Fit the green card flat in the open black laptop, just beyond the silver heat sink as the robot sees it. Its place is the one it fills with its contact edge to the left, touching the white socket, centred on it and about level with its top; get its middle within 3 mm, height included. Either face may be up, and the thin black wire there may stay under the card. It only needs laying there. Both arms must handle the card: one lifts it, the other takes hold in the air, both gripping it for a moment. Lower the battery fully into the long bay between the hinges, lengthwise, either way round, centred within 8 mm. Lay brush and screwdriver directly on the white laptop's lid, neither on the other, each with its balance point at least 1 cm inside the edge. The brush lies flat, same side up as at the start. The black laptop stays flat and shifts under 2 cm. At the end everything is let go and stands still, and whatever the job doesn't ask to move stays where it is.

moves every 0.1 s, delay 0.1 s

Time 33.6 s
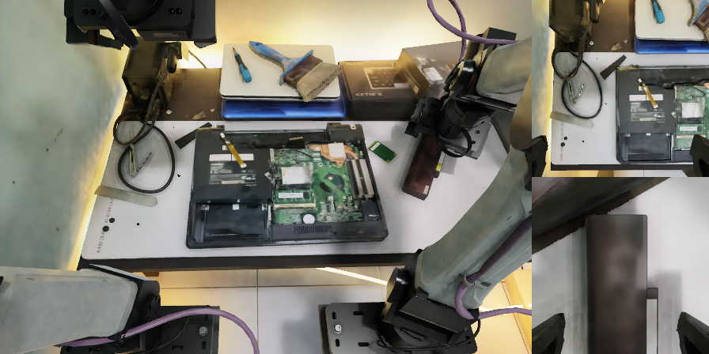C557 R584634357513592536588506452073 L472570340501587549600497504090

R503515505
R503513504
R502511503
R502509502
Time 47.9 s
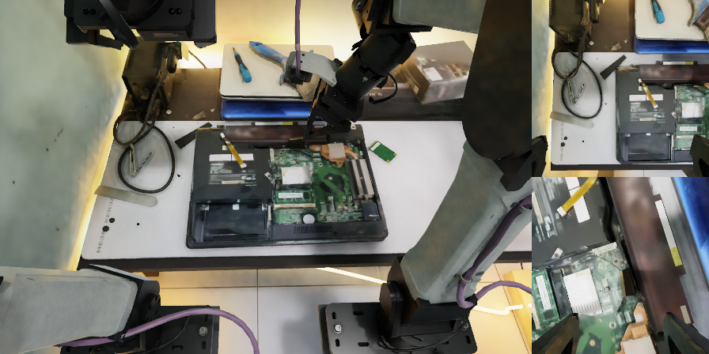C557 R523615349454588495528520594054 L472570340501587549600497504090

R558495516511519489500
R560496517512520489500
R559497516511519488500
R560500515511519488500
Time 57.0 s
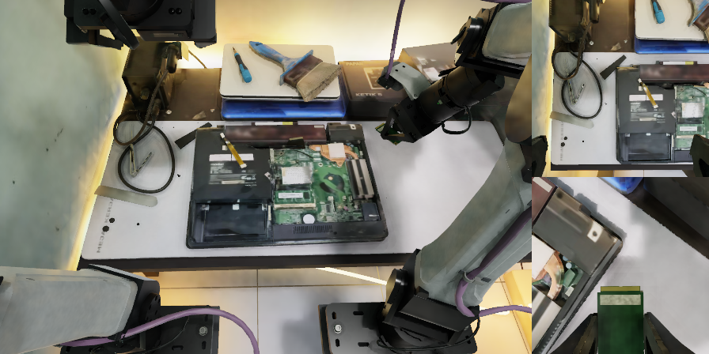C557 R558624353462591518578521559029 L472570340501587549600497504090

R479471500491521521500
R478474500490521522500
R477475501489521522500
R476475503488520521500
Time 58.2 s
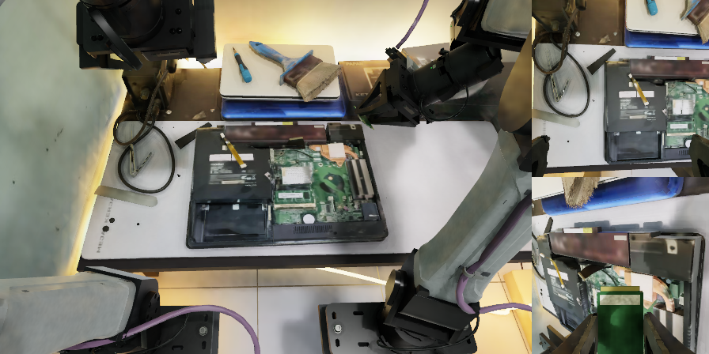C557 R544613354431572512571570491029 L474578339511588547599485504087

R475479504483516518500 L524512512509505472500
R476479504482516517500 L525510513509506472500
R475479503481515517500 L525510513509505471500
R476479504480515517500 L524508512510505471495
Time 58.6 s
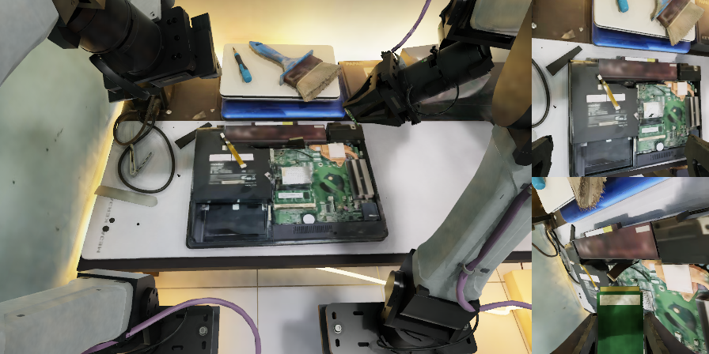C557 R538611355424564510558574467029 L479586340533581549592461502083

R476479504480515517500 L524506512510505471495
R476479503480515517500 L524503512510505470495
R476479502480515517500 L524502513511505470500
R475480503479514517500 L524501512511505470500
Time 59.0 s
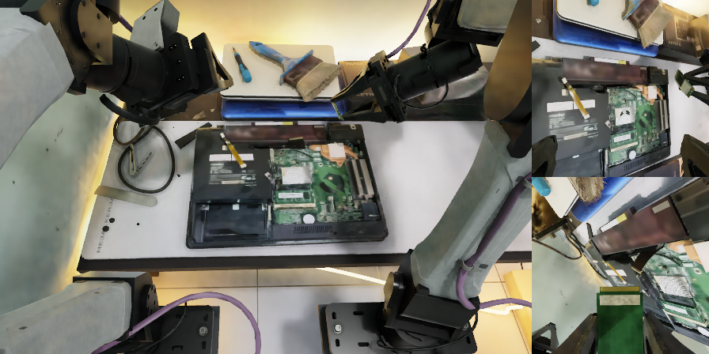C557 R533609355418556508543571444029 L484593342553568551579439500077

R475481503478513517500 L523500512511505471500
R475481503477512516500 L522497512512505471500
R476480503477512515500 L521496513512505471500
R476479503477511515500 L522497513511505470500
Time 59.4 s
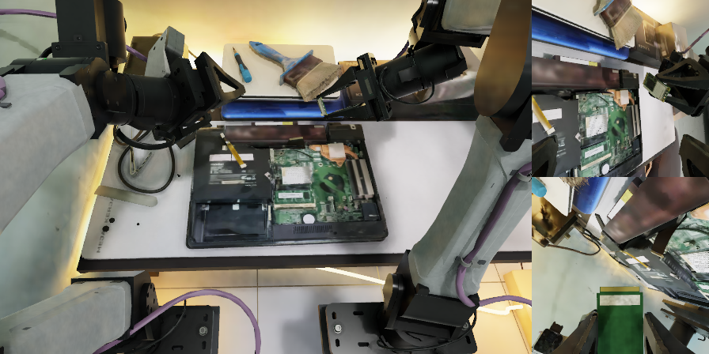C557 R527608355412548506527559424029 L490599343569550552560420496076

R476479503477511515500 L522498514511505470500
R477480503477510514500 L521494514512504472500
R479481503479510513500 L520488513513505475500
R482481504483509512500 L517481512514504479500
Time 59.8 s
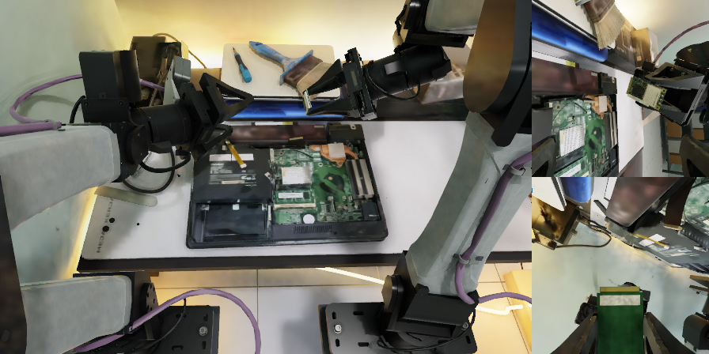C557 R521607355409540504515542410029 L496607346579530553537407497076

R485482504487507511500 L515477510515504482500
R487485504490506510500 L513477507514504486500
R488487503492505509500 L512479504512504488500
R489488503493505508500 L511481502511503489500
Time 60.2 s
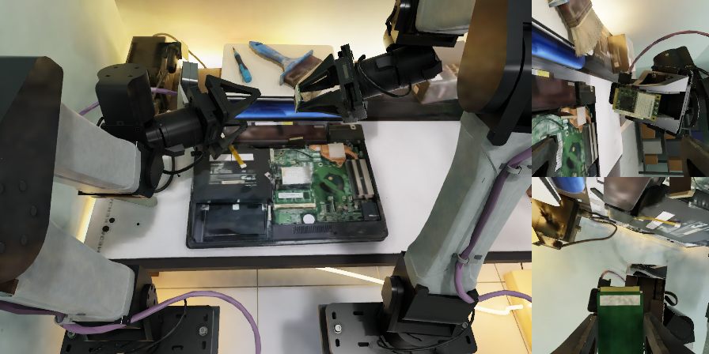C557 R517606356407535504506528404029 L500606350583514553521403492076

R489489502493504508500 L511485501509503490500
R489489501493504508500 L510489500508503490500
R491489500495503507500 L507488500507502493500
R494490500497502506500 L503488498507501495500
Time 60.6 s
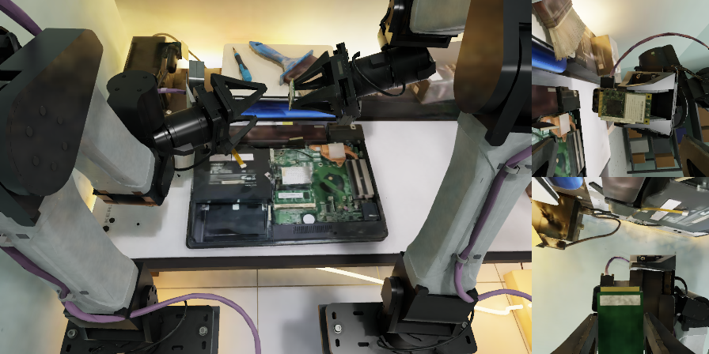C557 R515605356406533505502521402029 L503605351585504552512401488076

R496490500499502505500 L501487497507501497500
R497490500501501505500 L501491497505501498500
R497490499501501505500 L501496497
R496490499502501505500 L501498497
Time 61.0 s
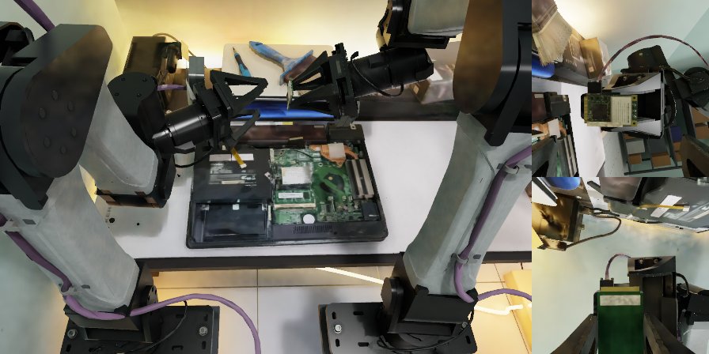C557 R514605357405532505501518402029 L503602351585499552509402483076

R497492499502501504500 L501499497
R498492499502500503500 L501500498
R499492500503500502500 L501500498
R499493500
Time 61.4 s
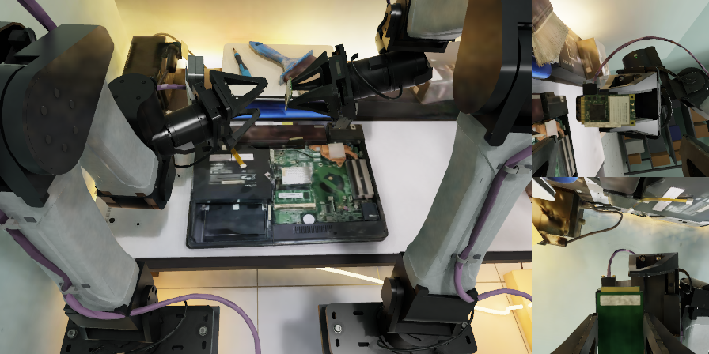C557 R514605356404528506499517401029 L504601351585498552508402482076

R500494500
R500497500
hold
hold
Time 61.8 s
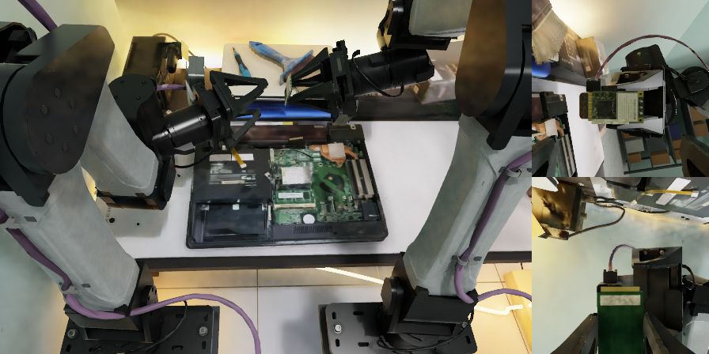C557 R514603356404527506499519402029 L504601351586498551508402482076

hold
L508502504
L515502508
L518502511501499500500
L514498516503497500500
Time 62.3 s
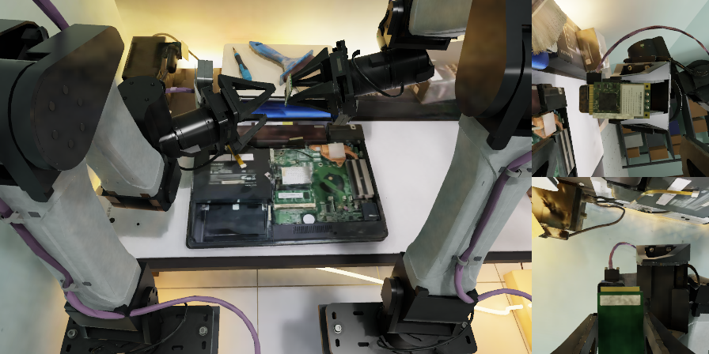C557 R514603356404527506499519402029 L508603350588499548508402484076

L506495516504496500500
L504493515504496500500
L504493514504496500500
L506494514503497500500
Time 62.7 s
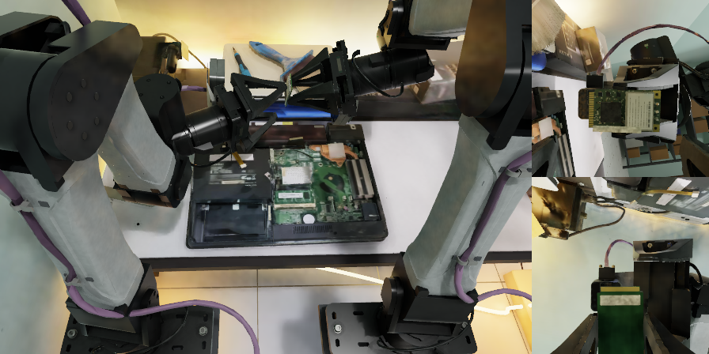C557 R514603356404527506499520402029 L511604352587499549508402483076

L507495513503497500500
L505496513502497500500
L504496513502497500500
L503497512502497500500
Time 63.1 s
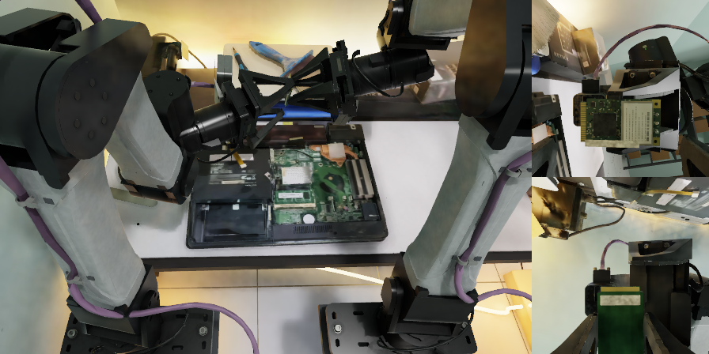C557 R514603356404527506499520402029 L514603353587498549508402482076

L502497511502497500500
L501497509501497500500
L499496509502497500500
L499496509502497500500
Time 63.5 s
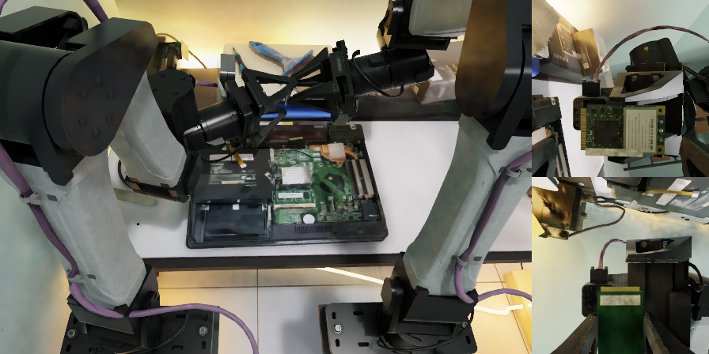C557 R514603356404527506499520402029 L515604354587498549508402482076

L499495508
L499495508
L499497506
L499499504
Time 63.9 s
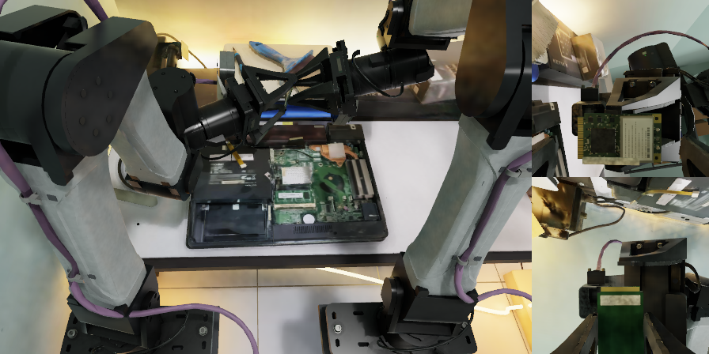C557 R514603356404527506499520402029 L515603355586498550508402481076

hold
hold
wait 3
L500500500500501501495
L500500500500501501495
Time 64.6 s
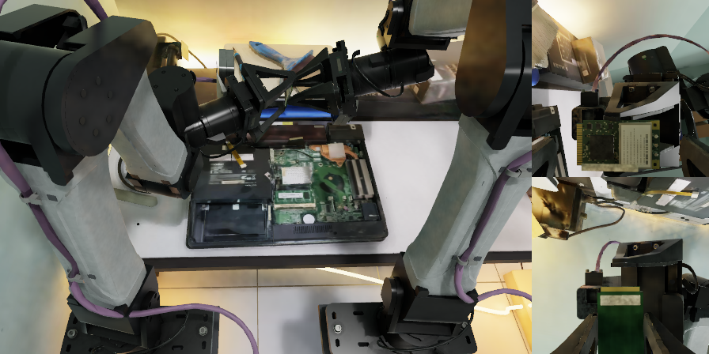C557 R514603356404527506499520402029 L514603356586498551509402481075

L501500499500501500492
L501499499500500500492
L500498499501500500492
L500498499501500500492
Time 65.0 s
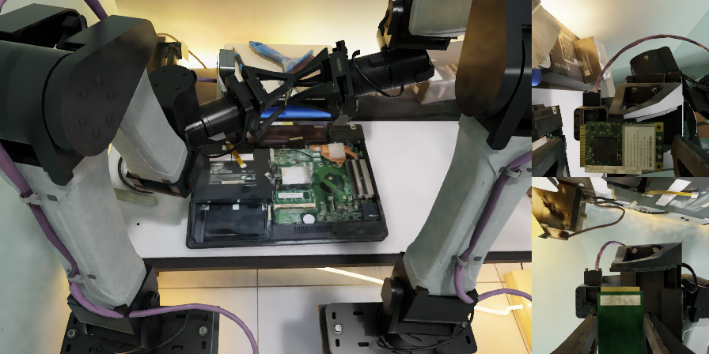C557 R514603356404527506499520402029 L514603356586498551509402482065

L500498499501500500492
L500498499500500500492
L500498499500500500492
L500498499500500500492
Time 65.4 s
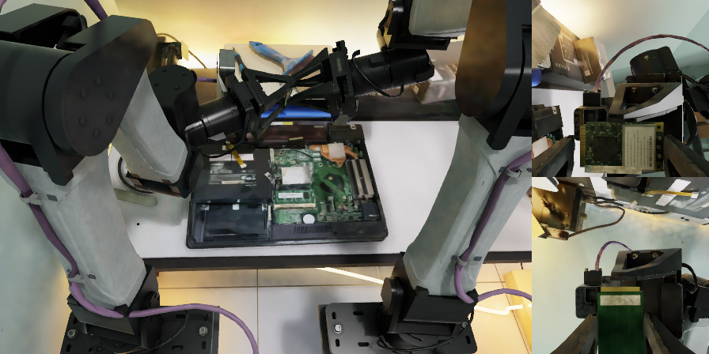C557 R514603356404528506499520402029 L514603356586498551509402482053

L500499499500500500492
L499499499500500500492
L499499499500500500495
L500499499500500500495
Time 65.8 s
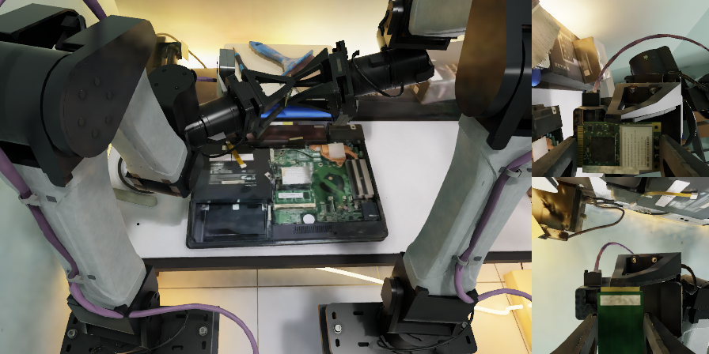C557 R514603356404528506499520402029 L515603356586499551509402481050

L500500499500500500506
hold
hold
hold
R500499500500500500525
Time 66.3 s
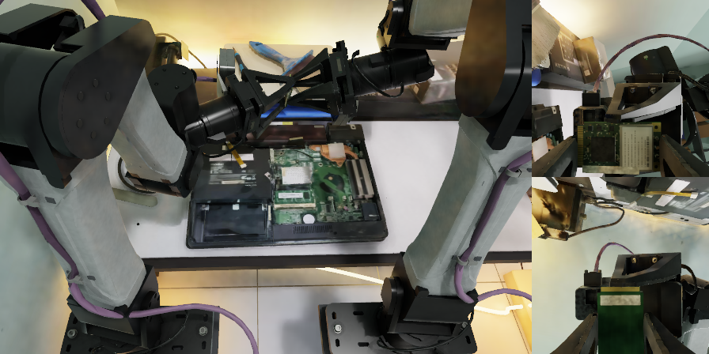C557 R514603356404528506499519402029 L514603356586499551510402481050

R500499500500500500525
R501499500500500500515
hold
R516496500502498498500
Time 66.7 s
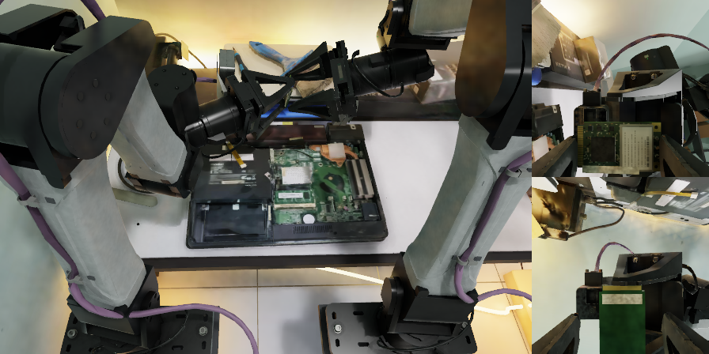C557 R514603356404528506499520402053 L514603356586499551510402482050

R530493499503497496500
R530494497503497495500
R531500490505494491500 L501502497499499507500
R526505484507489487500 L503506494498499515500
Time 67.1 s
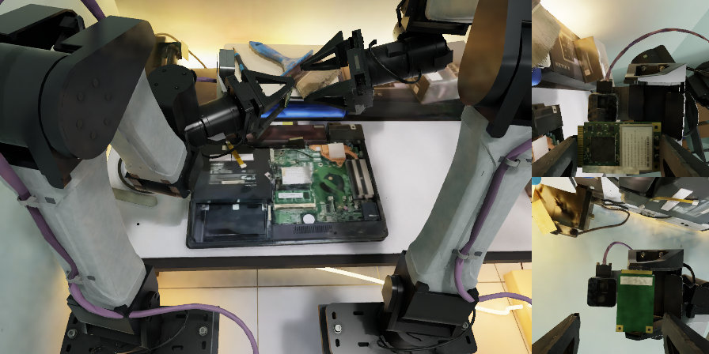C557 R521600359405530507501525403053 L514603356586499551510402482050

R527508485511487483500 L503510492496498522500
R530510485512486481500 L503520491493497526500
R531512485513486480500 L502531493489496529500
R530510486514485480500 L500534495488495531500
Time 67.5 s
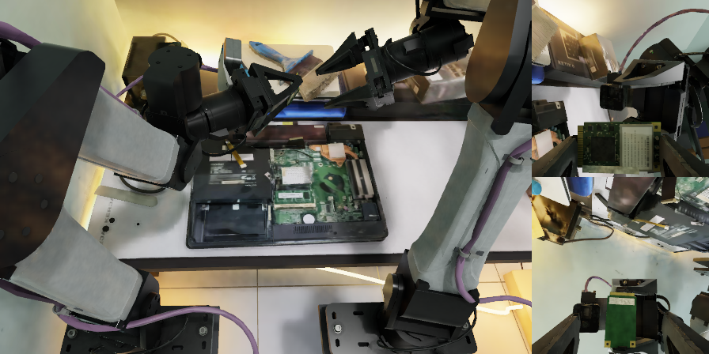C557 R528601356410543501516535408053 L516600353585511552526406478050

R530510486515485480500 L499533495488495532500
R530507487516485479500 L497531493489495532500
R531505488517486479500 L495530492489495532500
R532503489518486478500 L493528492490495532500
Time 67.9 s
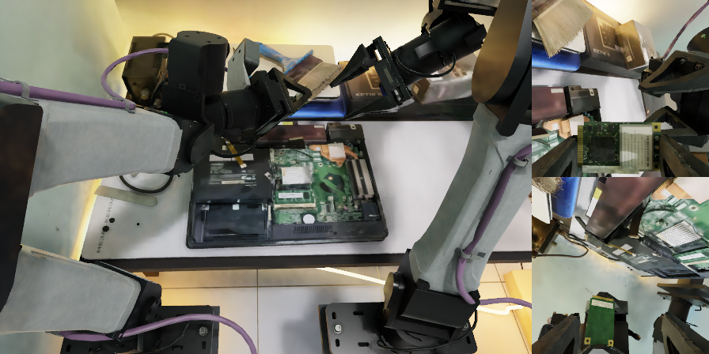C557 R535604354419558496535542416053 L518605351576536553551415485050

R533505491519486478500 L493525492491495532500
R534508491519486478500 L492522492492495532500
R534511490518486479500 L491520492493495531500
R535513490518486479500 L490519492493494531500
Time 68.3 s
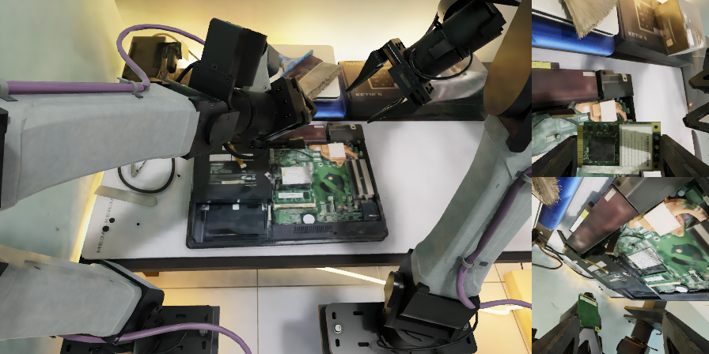C557 R542604352432573497554548430053 L519610348562559552572431491050

R536513492518485478500 L489521492492494532500
R537512493519485478500 L488523492492494533500
R528508496515489483500 L487523492492494533500
R520505498510494488500 L485522492492494533500
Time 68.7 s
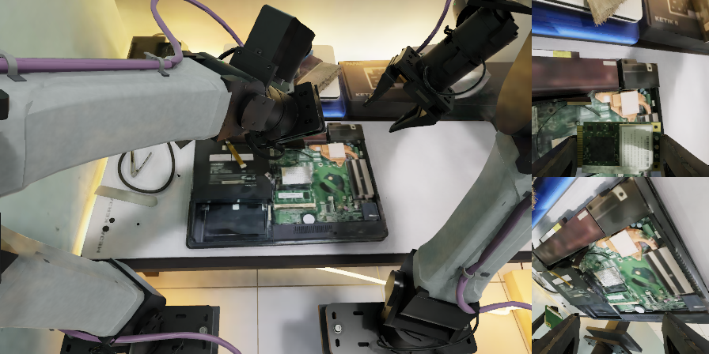C557 R549607348445584501570547446053 L520613346544574551588452495050

R513503500506497493500 L485521492492494533500
R509503500503498495500 L484520492492493533500
R507502498503499496500 L483520492493493533500
R507502498502500497500 L482519492493493533500
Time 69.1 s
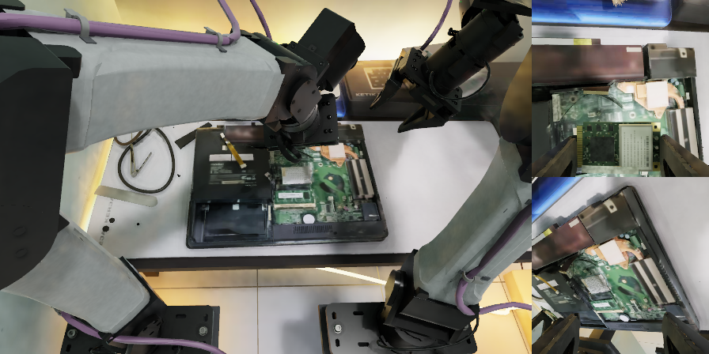C557 R552608349450586503575545452053 L520618344521585548597477498050

R505501498502501497500 L480519495494493527500
R504499500 L479518498496494521500
L479516499497495516500
L483513501497495513500
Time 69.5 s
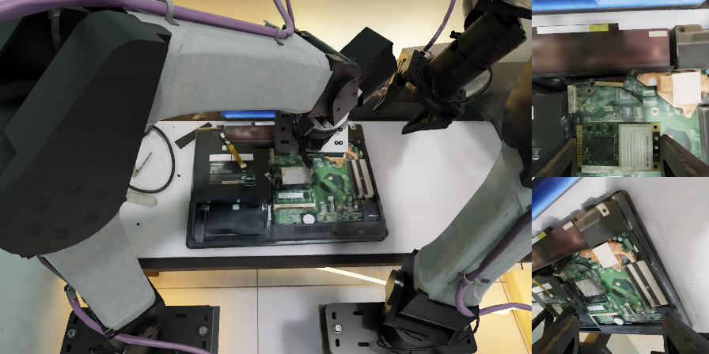C557 R553608348452588505576544453053 L519623343502589546600497500050

L487512502497496511500
L488512503497496510500
L489511503498497510500
L489509502498497509500
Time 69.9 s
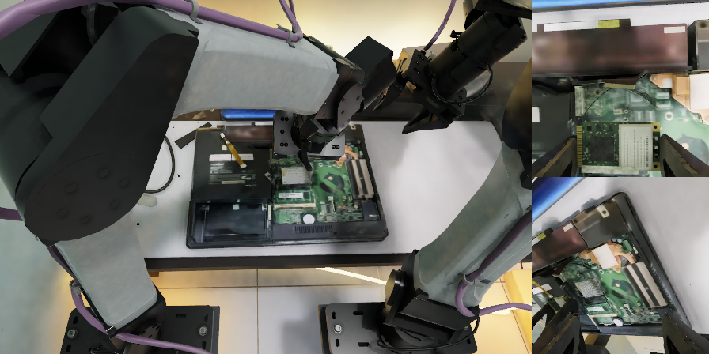C557 R553608348453588505576544453053 L517626343497589545600503502050

L489507501498497508500
L490504501498497507500
L490503501498497506500
L490503500498497506500
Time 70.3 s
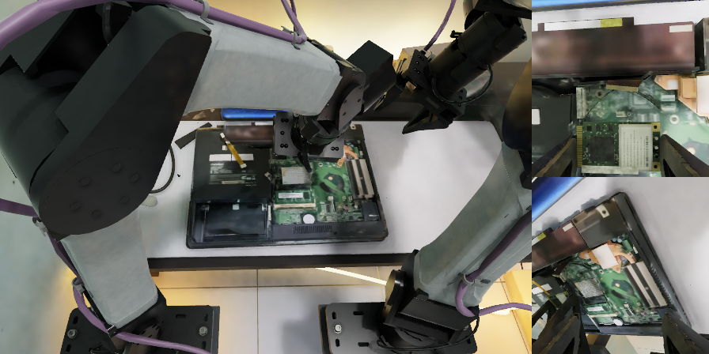C557 R553608348453588505576544453053 L517627344495589545600505502050

L490504500498497506500
L491504500498498506500
L492503499499498504500
L495501499
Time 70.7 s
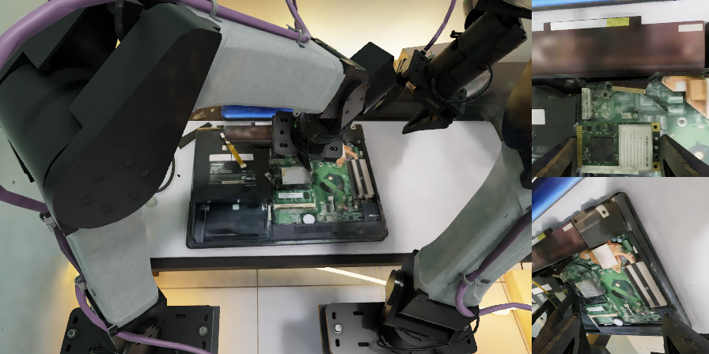C557 R553608348453588505576544452053 L515627344491589544600509503050

L497500499
hold
hold
hold
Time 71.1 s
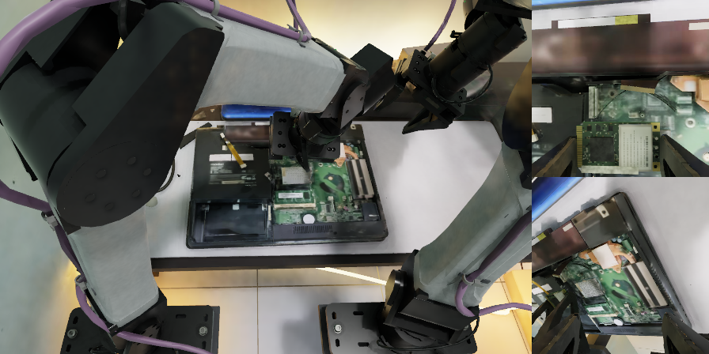C557 R553608348453588505576544452053 L514628344489589543599511504050

hold
L500509504
L499515507
L499520508
L499522506
L499520504
L500516504
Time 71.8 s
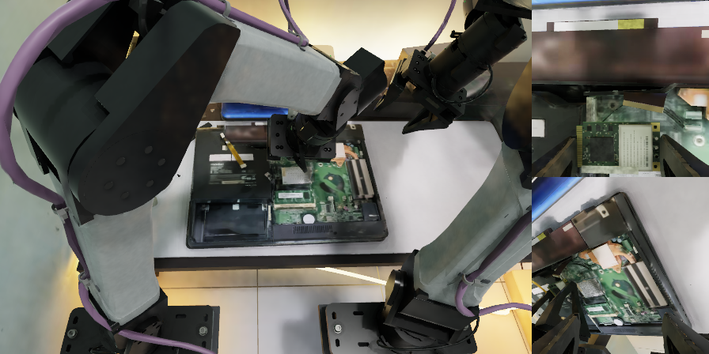C557 R553608348453588505576544452053 L513632346488589544599510507050

L500515504
L500514503499502499500
L500513501498503500500
L500513500498503500500
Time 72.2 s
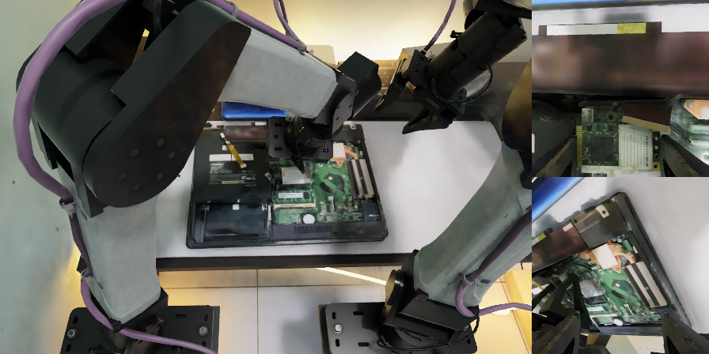C557 R553608348453588505576544452053 L513634348488589544599510507050

L500513500498503500500
L500512499498503500500
L500511498498503500500
L501509497498503500500
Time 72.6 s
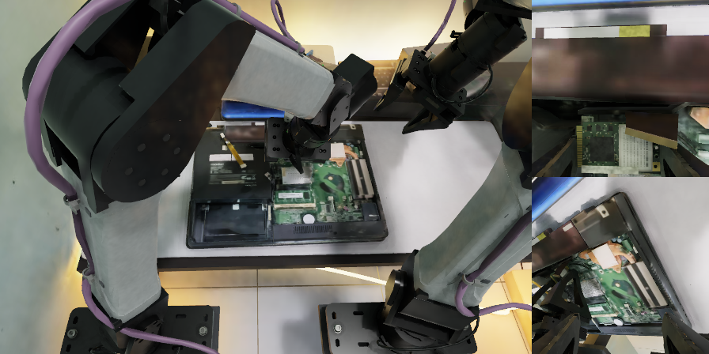C557 R553608348453588505576544452053 L512636349488589544599510507050

L502508497498503500500
L501508496498503500500
L501508496497503500500
L501507496497502500500
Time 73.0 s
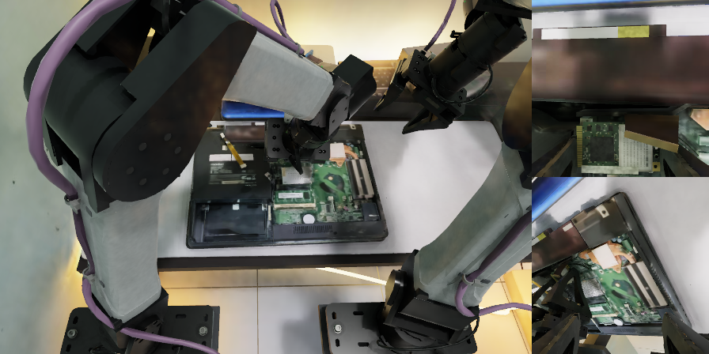C557 R553608348453588505576544452053 L512637349488589544599510506050

L502504498
L501502499
hold
hold
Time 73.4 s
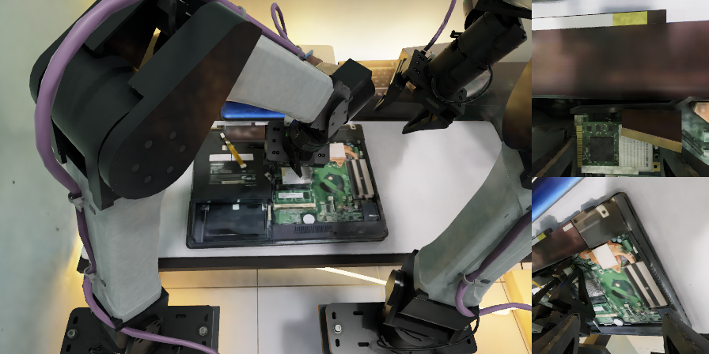C557 R553608348453588505576544452053 L512638348489590543599510505050

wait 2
L500499502
L499499504
L500499504
L501499503
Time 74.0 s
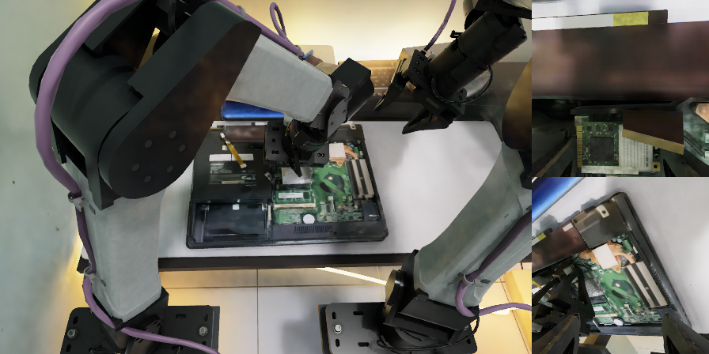C557 R553608348453588505576544452053 L512638349489590542599510505050

L501499502
L500498502
L500498502
L500498502
L500498502
L501498502
L501498502
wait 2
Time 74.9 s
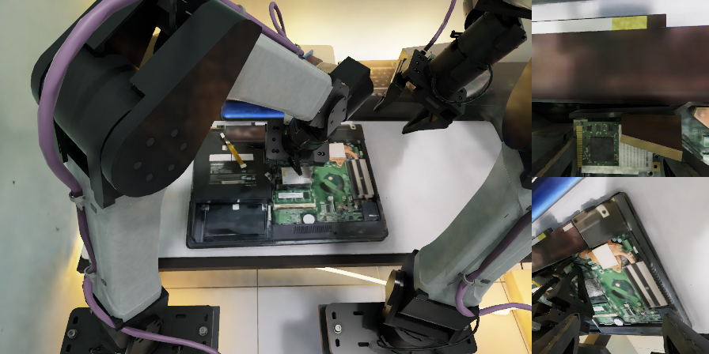C557 R553608348453588505576544452053 L513638349490590542599509505050

hold
hold
L500500500501500500514
L500500500501500500509
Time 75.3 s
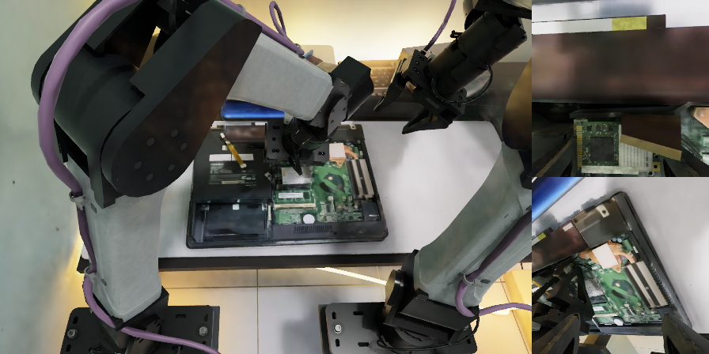C557 R553608348453588505576544452053 L513638349490590542599509505052

L500500500
L498500499
L498495498
L499489496
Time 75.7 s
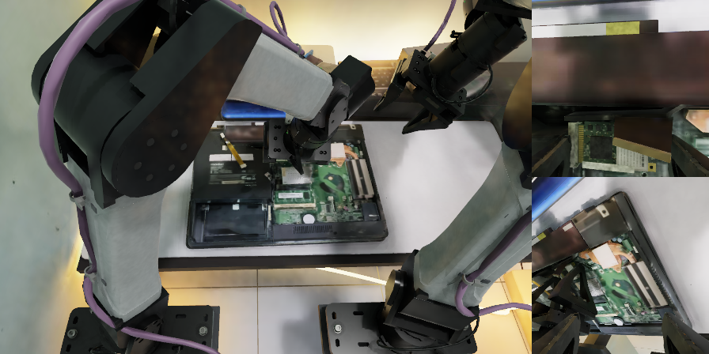C557 R553608348453588505576544452053 L514638350491590543600508504059

L502474491
L504461484
L505445478
L508436474
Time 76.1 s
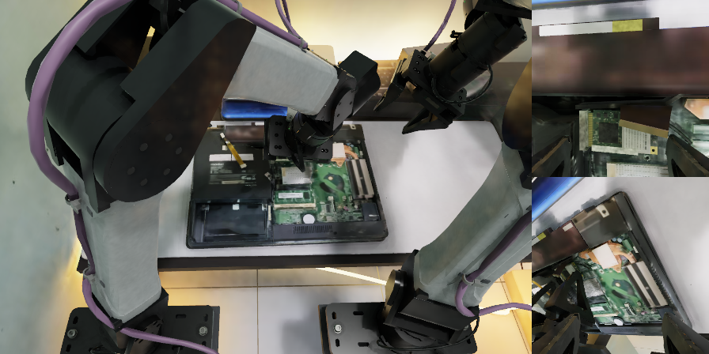C557 R553608348453588505576544452053 L513633347488590542599511504059

L506452481501498498500
L500473487
L495492491
L495497494
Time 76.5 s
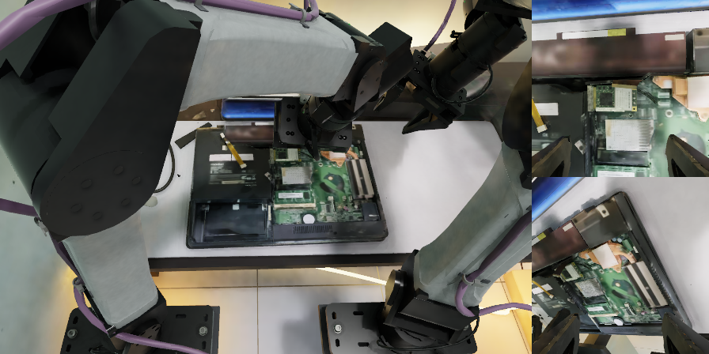C557 R553608348453588505576544452053 L516620343490589544599510503059

L499496496
L501495498501499497500
L501495499
L502495499
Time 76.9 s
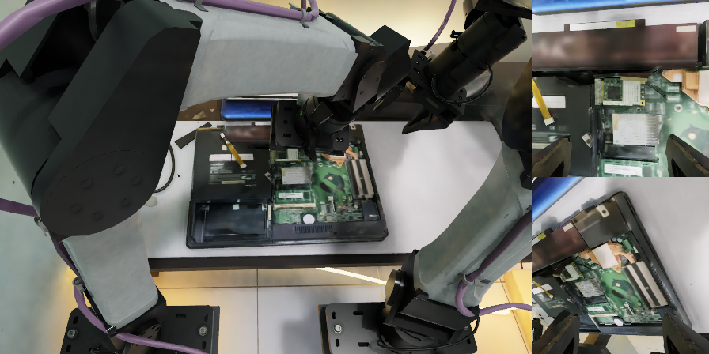C557 R553608348453588505576544452053 L515620342488590542599512504059

L501497498
hold
L500502498
L501503499
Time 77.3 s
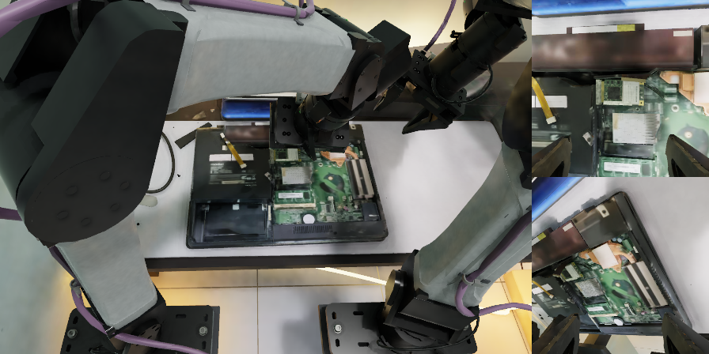C557 R553608348453588505576544452053 L515618342489589543599510505059

L502501500
L502501500
L502501500
hold
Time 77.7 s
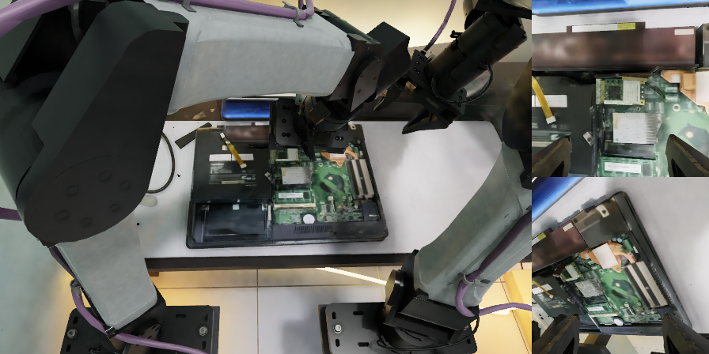C557 R553608348453588505576544452053 L515619342489590543599510505059

hold
hold
hold
hold
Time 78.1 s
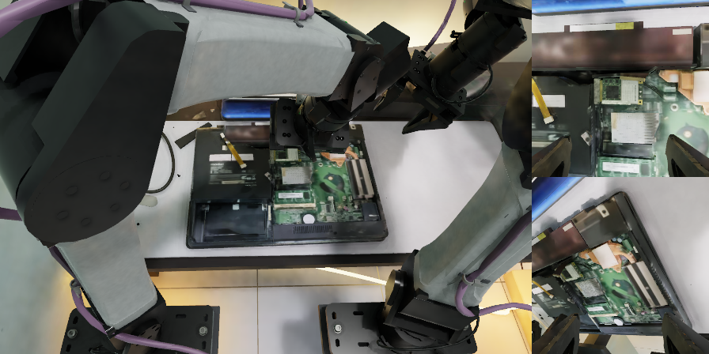C557 R553608348453588505576544452053 L515619342490590543599509505059

hold
hold
hold
hold
